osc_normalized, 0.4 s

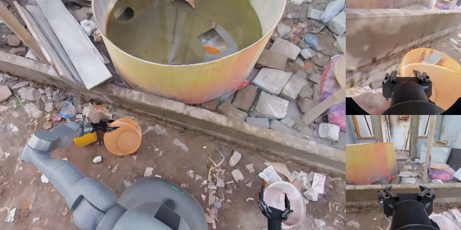R 419 -338 515, 93 25 -29, 26 -97 0, 97. L 317 590 153, 64 -36 -68, -35 -92 16, 57. Camera 188 41 1411, 30 19 -94, 55 -84 0

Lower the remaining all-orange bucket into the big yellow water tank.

[0.000, 0.000, 0.000, 0.000, 0.000, 0.000, -1.00, 0.060, -0.033, -0.102, -0.013, 0.004, 0.005, 0.64]
